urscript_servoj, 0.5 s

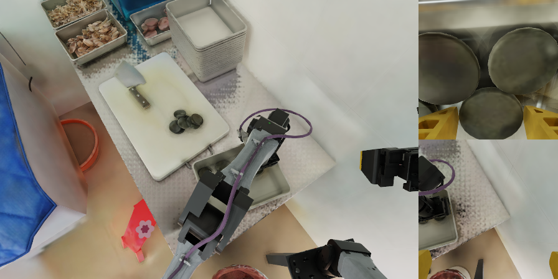R joints -21 58 98 -90 -5 -11, 176 -279 357, 63 -14 -76, -15 -99 5, 93. L joints -47 136 113 -64 3 -54, 312 -122 18, -1 -7 -100, 12 -99 7, 49. Camera 93 85 750, 43 -10 -90, -22 -97 0
servoj([-0.3607, 1.0153, 1.7061, -1.5650, -0.0925, -0.1918]) # right
rq_move(0) # right
servoj([-0.8254, 2.3696, 1.9649, -1.1148, 0.0530, -0.9466]) # left
rq_move(121) # left

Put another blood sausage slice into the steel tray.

rq_move(85) # left
